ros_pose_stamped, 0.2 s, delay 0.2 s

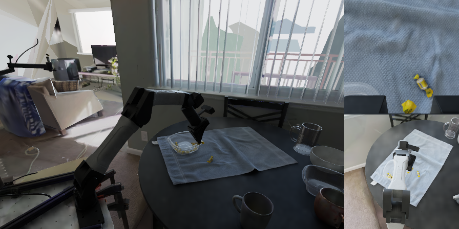R 538 52 100, 45 -30 -84, -28 -94 19, 11. Camera 7 -527 587, 50 77 -40, 84 -54 0
pose: {position: {x: 0.5384, y: 0.0523, z: 0.0999}, orientation: {x: 0.953, y: -0.111, z: 0.251, w: 0.129}}
gripper: {position: 0.0114}

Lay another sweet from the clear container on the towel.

pose: {position: {x: 0.5617, y: -0.0054, z: 0.1216}, orientation: {x: 0.947, y: 0.032, z: 0.319, w: 0.025}}
gripper: {position: 0.0078}
